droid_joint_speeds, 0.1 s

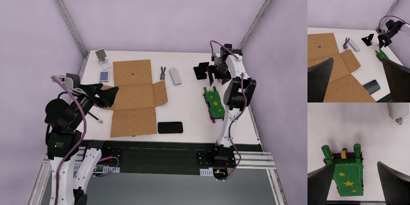R joints -6 133 122 -71 -1 -12, 451 -355 77, 16 0 -99, 11 -99 1, 75. L joints -5 27 62 -31 21 -24, 174 216 408, 90 -43 7, -42 -83 37, 87. Camera -187 29 930, 49 1 -87, 3 -100 0

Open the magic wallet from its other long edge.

[-0.01, 0.01, 0.00, 0.01, 0.00, -0.03, 0.14, 0.00, 0.00, 0.00, 0.00, 0.00, 0.00, 0.00]
